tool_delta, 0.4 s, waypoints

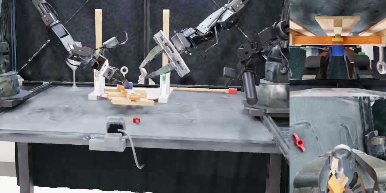R 4 167 1263, -82 52 -24, -57 -79 21, 26. L -61 237 1443, 84 51 20, -23 -1 97, 24. Camera 321, 0 19 98, 100 -1 0

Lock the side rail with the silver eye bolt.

R487533482479516549474 L500500500500500500476
